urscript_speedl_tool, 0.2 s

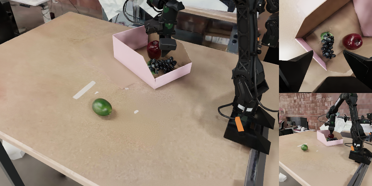R 105 476 858, -8 98 16, -4 -16 99, 81. Camera 607, 2 64 77, 100 -2 0

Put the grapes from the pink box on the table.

speedl(in_tool([0.003, 0.009, 0.016, 0.04, -0.19, -0.08]), a=5)
rq_move(0)
